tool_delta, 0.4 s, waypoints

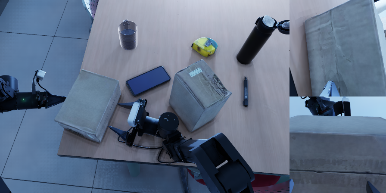R -86 706 289, -95 0 30, 30 0 95, 84. L -275 697 350, 88 39 27, 46 -81 -36, 0. Camera 758, 1 89 46, 100 -1 0

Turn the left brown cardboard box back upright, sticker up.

R503490501500501499499 L489501494502500501500
